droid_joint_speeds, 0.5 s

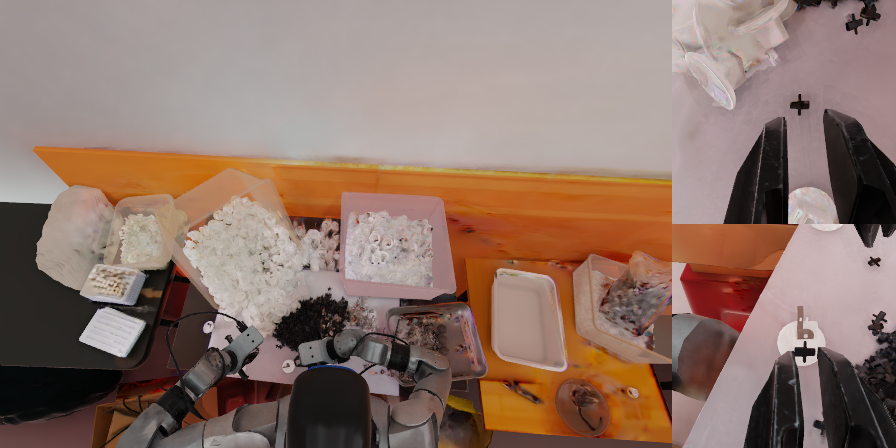R joints -42 -29 64 -21 23 32 36, 131 89 45, -25 78 -57, 95 30 -1, 9. L joints 44 85 20 -40 -52 38 -17, 153 214 27, 31 -32 -90, -70 -72 1, 15. Camera 50 12 1004, 45 0 -89, 5 -100 2

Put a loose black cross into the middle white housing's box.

[0.04, 0.01, -0.01, 0.04, 0.00, -0.07, 0.00, 0.95, 0.00, 0.00, 0.00, 0.00, 0.00, 0.00, 0.00, 0.81]
